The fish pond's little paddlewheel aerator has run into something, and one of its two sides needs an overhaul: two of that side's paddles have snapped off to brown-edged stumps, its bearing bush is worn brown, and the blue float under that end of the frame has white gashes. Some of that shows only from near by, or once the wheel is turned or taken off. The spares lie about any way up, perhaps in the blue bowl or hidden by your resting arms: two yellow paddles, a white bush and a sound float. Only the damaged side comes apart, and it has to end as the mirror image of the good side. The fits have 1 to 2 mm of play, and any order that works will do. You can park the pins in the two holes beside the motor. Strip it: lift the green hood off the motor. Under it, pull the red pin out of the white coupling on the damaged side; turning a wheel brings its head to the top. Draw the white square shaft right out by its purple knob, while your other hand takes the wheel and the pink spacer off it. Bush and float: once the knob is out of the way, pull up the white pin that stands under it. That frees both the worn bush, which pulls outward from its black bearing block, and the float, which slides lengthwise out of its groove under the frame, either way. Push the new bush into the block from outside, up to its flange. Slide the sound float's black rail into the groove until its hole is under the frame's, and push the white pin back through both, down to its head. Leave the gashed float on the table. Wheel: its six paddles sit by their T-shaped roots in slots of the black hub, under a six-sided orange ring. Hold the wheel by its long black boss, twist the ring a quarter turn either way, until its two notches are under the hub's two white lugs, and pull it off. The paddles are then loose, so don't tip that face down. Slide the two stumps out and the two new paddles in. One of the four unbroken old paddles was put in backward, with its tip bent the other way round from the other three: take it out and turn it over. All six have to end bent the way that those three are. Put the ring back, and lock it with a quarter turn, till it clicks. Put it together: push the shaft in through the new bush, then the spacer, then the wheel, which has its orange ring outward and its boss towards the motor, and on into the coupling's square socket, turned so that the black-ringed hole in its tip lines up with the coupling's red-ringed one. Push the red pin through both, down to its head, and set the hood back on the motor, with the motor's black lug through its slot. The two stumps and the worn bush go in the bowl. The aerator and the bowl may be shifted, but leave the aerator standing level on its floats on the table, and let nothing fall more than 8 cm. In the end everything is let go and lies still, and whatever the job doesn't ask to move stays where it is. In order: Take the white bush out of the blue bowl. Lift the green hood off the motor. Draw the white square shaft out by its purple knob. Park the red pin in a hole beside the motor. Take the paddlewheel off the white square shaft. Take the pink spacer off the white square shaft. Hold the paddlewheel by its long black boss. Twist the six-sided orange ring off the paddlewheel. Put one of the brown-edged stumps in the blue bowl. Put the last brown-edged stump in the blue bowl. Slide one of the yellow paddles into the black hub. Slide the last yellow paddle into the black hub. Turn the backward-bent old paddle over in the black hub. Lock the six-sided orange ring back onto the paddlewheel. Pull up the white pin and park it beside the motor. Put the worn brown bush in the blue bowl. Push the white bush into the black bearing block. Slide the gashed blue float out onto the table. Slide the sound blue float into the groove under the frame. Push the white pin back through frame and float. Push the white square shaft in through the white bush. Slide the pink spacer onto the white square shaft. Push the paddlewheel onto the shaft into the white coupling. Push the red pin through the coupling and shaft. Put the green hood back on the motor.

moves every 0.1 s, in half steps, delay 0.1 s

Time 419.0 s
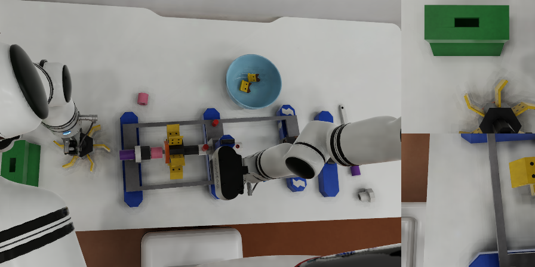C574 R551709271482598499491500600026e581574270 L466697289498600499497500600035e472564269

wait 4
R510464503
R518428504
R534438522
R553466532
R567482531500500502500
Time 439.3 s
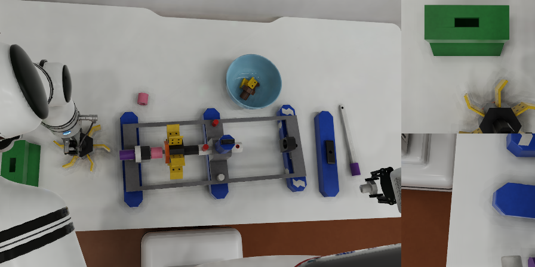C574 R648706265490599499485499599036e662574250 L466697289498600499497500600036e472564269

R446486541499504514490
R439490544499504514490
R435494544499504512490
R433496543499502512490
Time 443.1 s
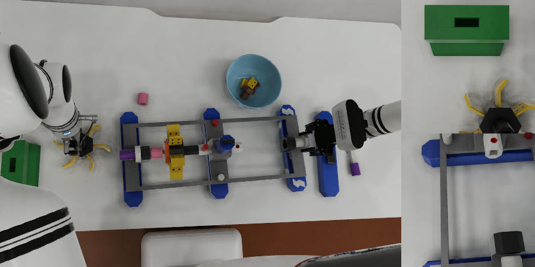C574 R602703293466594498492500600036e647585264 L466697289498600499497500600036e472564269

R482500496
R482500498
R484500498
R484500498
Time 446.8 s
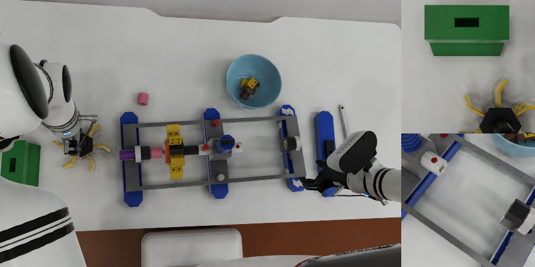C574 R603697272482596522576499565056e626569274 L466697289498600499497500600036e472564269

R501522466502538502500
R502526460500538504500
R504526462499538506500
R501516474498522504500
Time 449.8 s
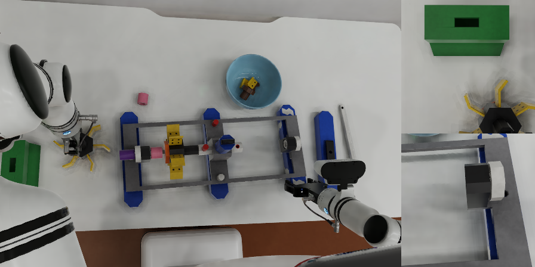C574 R603717269496594535600501509056e625599269 L466697289498600499497500600036e472564269

R500514504
R500512502
R498506500
hold
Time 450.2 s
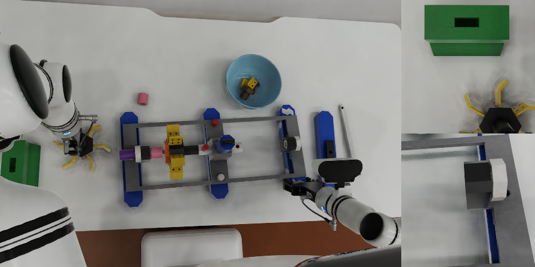C574 R603719270496594535600501508056e625600268 L466697289498600499497500600036e472564269

hold
hold
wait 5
R500500500500500498460
R500500500500500498460
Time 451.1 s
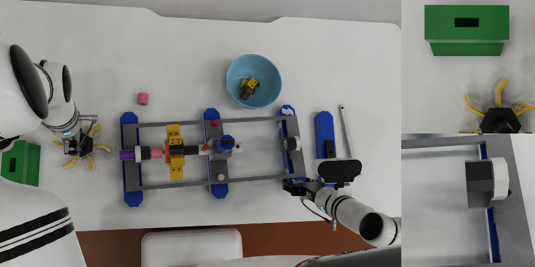C574 R603719269496594534600501509050e625601268 L466697289498600499497500600036e472564269

R500500502500500500460
R500500502500500500460
R500500500500500500460
hold
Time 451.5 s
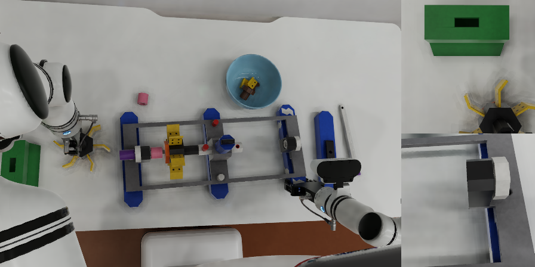C574 R603719269497594534600500509044e625601268 L466697289498600499497500600036e472564269

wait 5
R502500480
R504500460
R504502446
R503502448
R503502452
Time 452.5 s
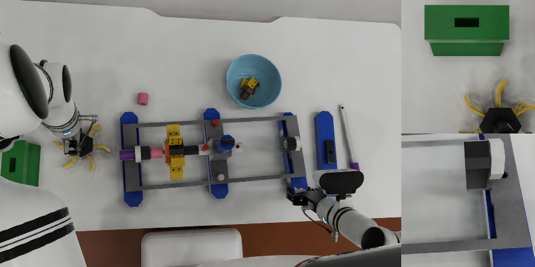C574 R604719263497594535600500509044e626605266 L466697289498600499497500600036e472564269

R502502458
R502502464
R500500478
R500500482
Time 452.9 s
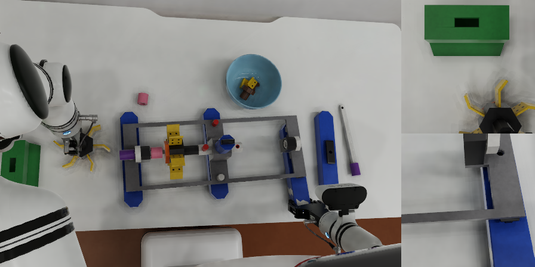C574 R604719255497594535600500509044e626609263 L466697289498600499497500600036e472564269

R500500482
R500502480
R500502482
R500500482
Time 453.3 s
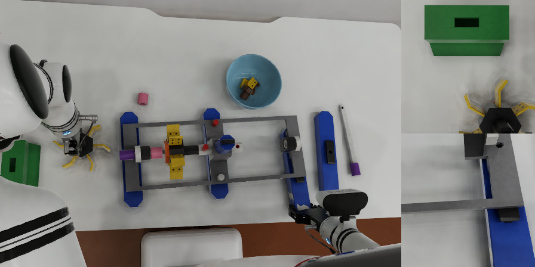C574 R605719253497594535600500509044e627611262 L466697289498600499497500600036e472564269

R500500480
R499500486
R501502494
R500502498
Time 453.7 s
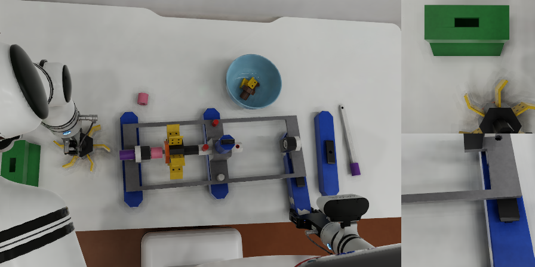C574 R605719250497594535600500509044e627612260 L466697289498600499497500600036e472564269

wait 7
R522500498
R546500501
R560494504
R561490508
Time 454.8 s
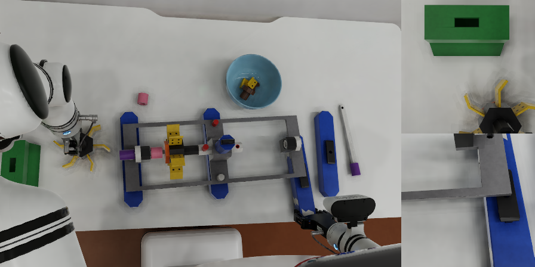C574 R610719250496594534600501510044e630610260 L466697289498600499497500600036e472564269

R533466515
R512444519
R499426546
R499416568
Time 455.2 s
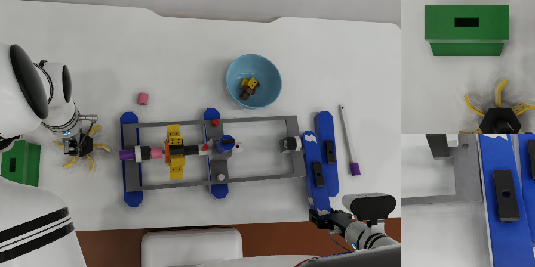C574 R615712251496595532600501509044e636603263 L466697289498600499497500600036e472564269

R532442560506504499490
R563472535504508498490
R577486516502510498490
R573492515502510498490
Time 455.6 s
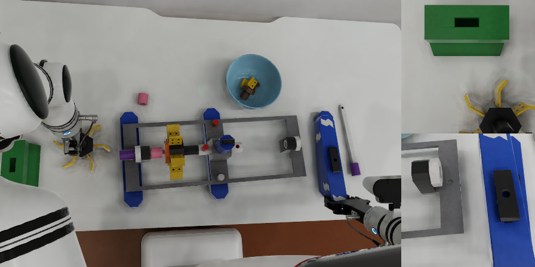C574 R622702258498594533600501505044e640590266 L466697289498600499497500600036e472564269

R577498510502512498490
R578498508502512498490
R552498507502506498490
R549498509502506500490
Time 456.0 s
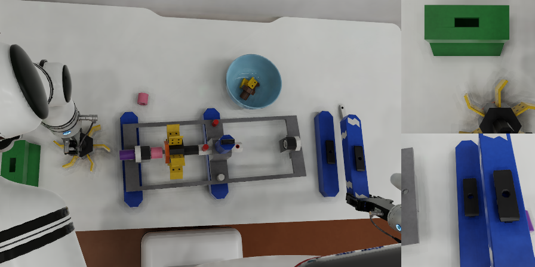C574 R637702259501594533600500498044e649584262 L466697289498600499497500600036e472564269

R560500506502508502490
R582498504502510498490
R552498505502506498490
R552498507502506498490
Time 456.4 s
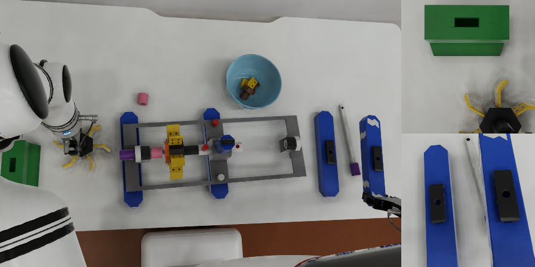C574 R648702259502594533600501492044e655580258 L466697289498600499497500600036e472564269

R560500506502508500490
R580500506502510498490
R550498505502506498490
R529522507
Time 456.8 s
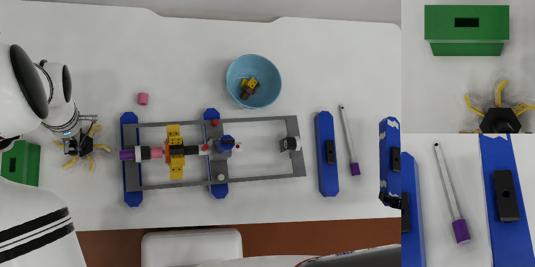C574 R660703259504594533599500486044e659578254 L466697289498600499497500600036e472564269

R517542506502502500490
R510540501
R498534500
R495532506
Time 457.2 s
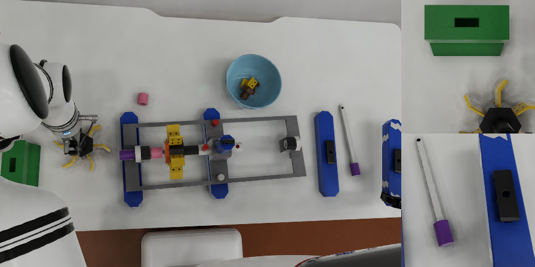C574 R664710259506594533599500485044e660583252 L466697289498600499497500600036e472564269

R496530504
R496524504
R496518504
R495516506
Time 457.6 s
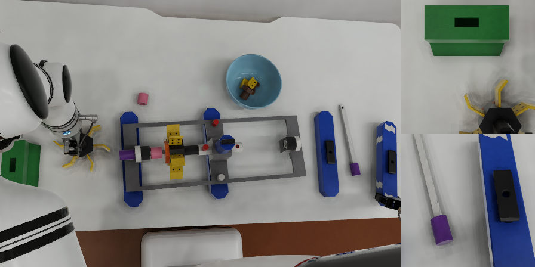C574 R664715259505594533599500485044e659588251 L466697289498600499497500600036e472564269

R497510506
R497510506
R497512506
R495514506
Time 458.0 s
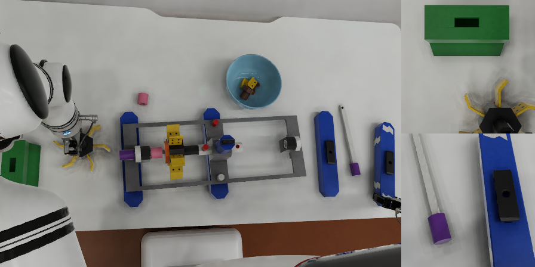C574 R665717259505594533599500485044e659590251 L466697289498600499497500600036e472564269

R495508506
R495502506
R497500506
R497500506
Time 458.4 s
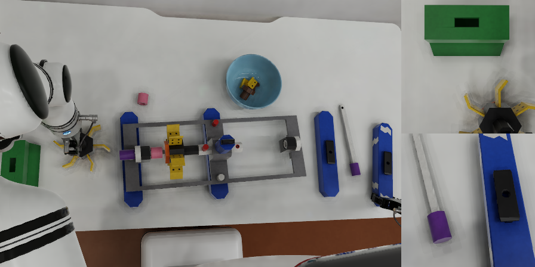C574 R664719259505594533599500485044e658591250 L466697289498600499497500600036e472564269

R497500506
R495500506
R497500506
R500500504
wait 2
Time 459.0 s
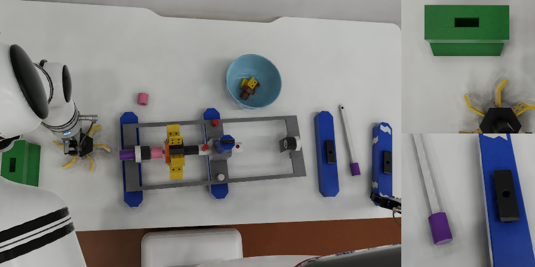C574 R664719259505594534599500485044e658591250 L466697289498600499497500600036e472564269

R498500500500500500514
R498500500500500500514
R500500500500500500512
hold
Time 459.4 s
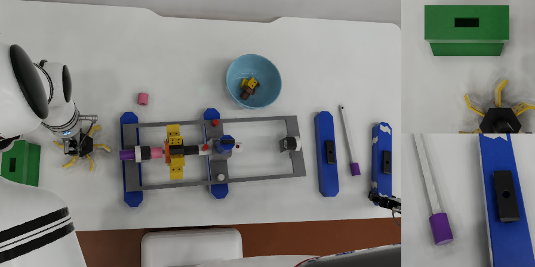C574 R664719260505594534599500485055e658591250 L466697289498600499497500600036e472564269

hold
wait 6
R499468490
R496438479
R478440484500498498500
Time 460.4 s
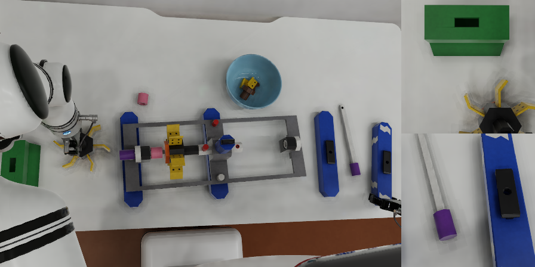C574 R663713256504594533599501485056e659589251 L466697289498600499497500600036e472564269

R454458493502496498500
R456476498
R454488497500496500500
R440492496500492500500
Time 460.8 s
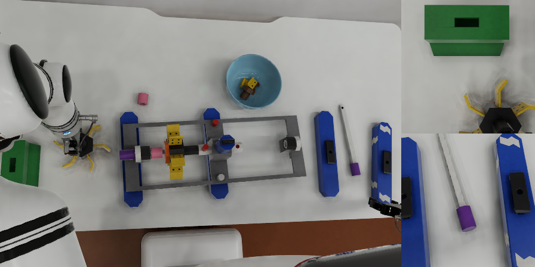C574 R654707255505594534599499488056e658585254 L466697289498600499497500600036e472564269

R432494497500494502500
R434496497500494500500
R434496497500494500500
R436496495500494502500
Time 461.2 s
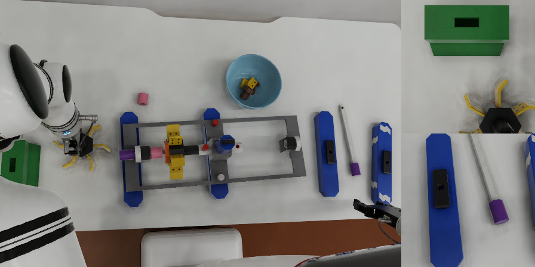C574 R642706254503594534600500493056e654588257 L466697289498600499497500600036e472564269

R462498498
R468498499
R470496499500498500500
R466498499500496500500
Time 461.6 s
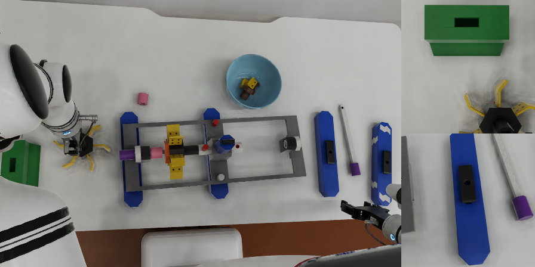C574 R634706254501594534600500495056e650592259 L466697289498600499497500600036e472564269

R476498498
R478498498500498500500
R482498498
R484498500500498500500
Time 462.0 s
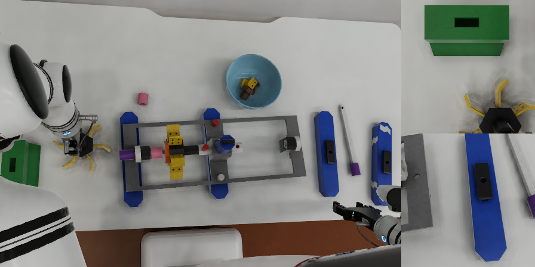C574 R629705253501594534600500497056e647594260 L466697289498600499497500600036e472564269

R484498498
R486498499500498500500
R488500499
R494500501
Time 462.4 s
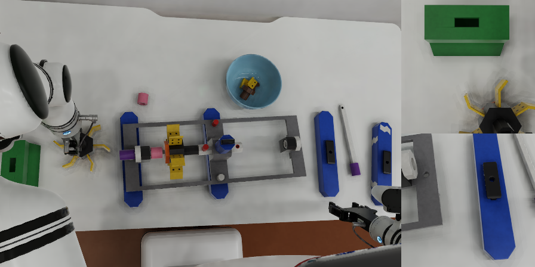C574 R626705253500594534600500498056e646595261 L466697289498600499497500600036e472564269

hold
hold
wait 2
R502518524
R501532544
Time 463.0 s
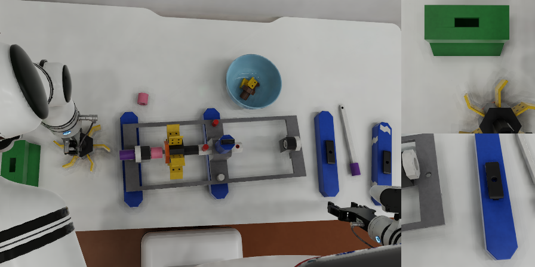C574 R626707255500594534600500498056e645595262 L466697289498600499497500600036e472564269

R501532550
R499520528
R500520518
R501526514
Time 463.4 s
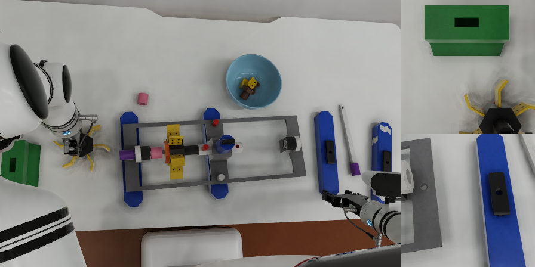C574 R626711262500594534600500498056e643594264 L466697289498600499497500600036e472564269

R499524514
R499520508
R499516506
R502514504
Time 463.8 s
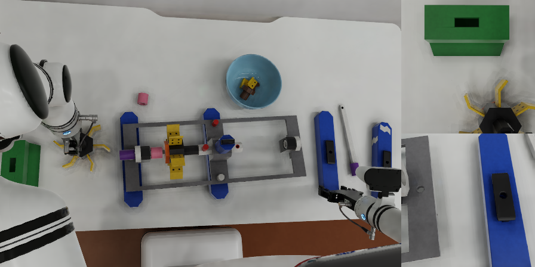C574 R626716265500594534600500498056e641596264 L466697289498600499497500600036e472564269

R500514502
R502516502
R500516500
R500510500
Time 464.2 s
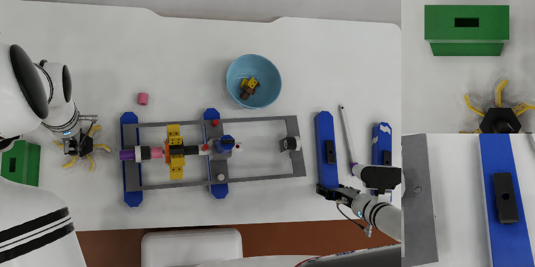C574 R626718266500594535600500498056e641597264 L466697289498600499497500600036e472564269

R500506498
hold
hold
R500502496
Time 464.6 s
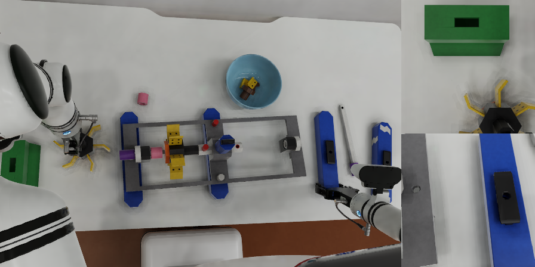C574 R626719266500594534600500498056e640598263 L466697289498600499497500600036e472564269

R500500496
hold
hold
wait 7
R500500500500498500460
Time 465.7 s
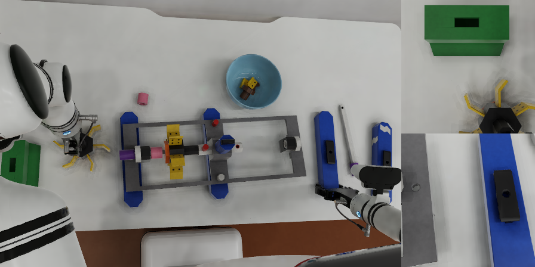C574 R626719266500594534600500498056e640598263 L466697289498600499497500600036e472564269

R500500500500498500460
R500502500500498500460
R500502500500500500460
R500500500500500500460
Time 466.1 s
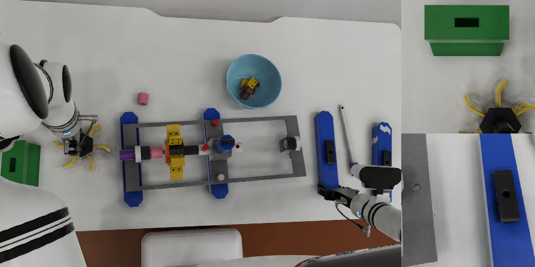C574 R626719266500594534600500498044e641597263 L466697289498600499497500600036e472564269

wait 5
R500472500
R500444500
R489446485502494498490
R478460464502488498490
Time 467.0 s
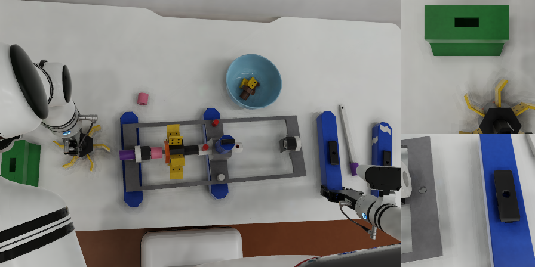C574 R625713264500594534600500499044e641594264 L466697289498600499497500600036e472564269

R476480461498492502490
R476500461498492502490
R476508461500490500490
R469512453498490502490
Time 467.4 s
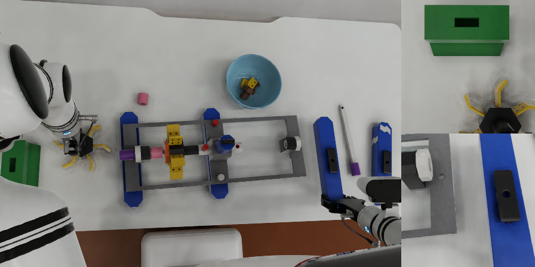C574 R622710257498594534600500505044e641596264 L466697289498600499497500600036e472564269

R477508470500494502490
R487514485
R496522498
R496522500
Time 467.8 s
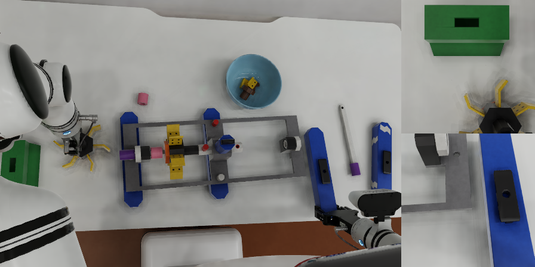C574 R619712252497594533600500509044e640602261 L466697289498600499497500600036e472564269

R494518497
R494516497
R494510497
R494510499
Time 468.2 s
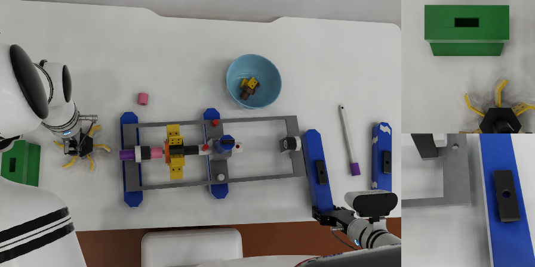C574 R619716252497594533600500509044e639604260 L466697289498600499497500600036e472564269

R496514500
R496514500
R494508499
R494502499
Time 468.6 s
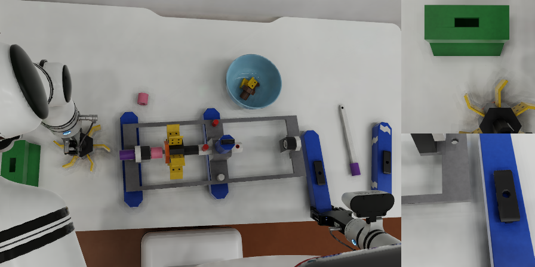C574 R619718252497594533600500509044e639606260 L466697289498600499497500600036e472564269

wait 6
R498502502
R498504502
R484504500
R470502497
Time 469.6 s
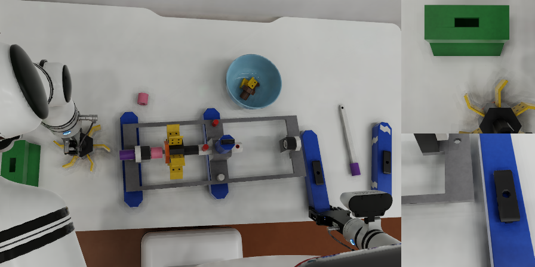C574 R617719252497594533600500509044e638607259 L466697289498600499497500600036e472564269

R460502496
R464500496
R476500498
R482500498
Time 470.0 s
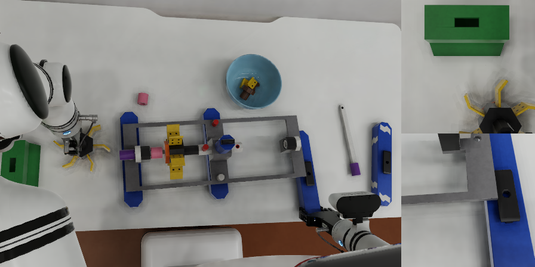C574 R611719251496594533600501509044e634609260 L466697289498600499497500600036e472564269

R482500498
R480500498
R484500500
R490500501
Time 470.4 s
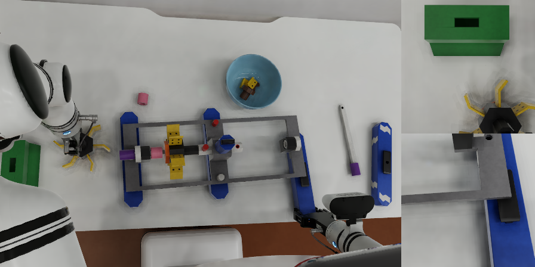C574 R607719251496594533600501509044e631610260 L466697289498600499497500600036e472564269

R490500499
R488500499
R488500501
R494500501
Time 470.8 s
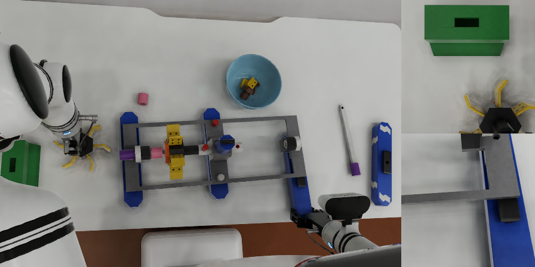C574 R605719250496594533600501509044e630611260 L466697289498600499497500600036e472564269

hold
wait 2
R499500506
R501500510498498498490
R501500512
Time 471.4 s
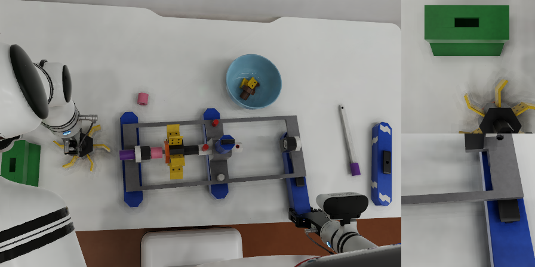C574 R604719251497594533600500509044e629611261 L466697289498600499497500600036e472564269

R503500512
R503500512
R505500513
R503500508
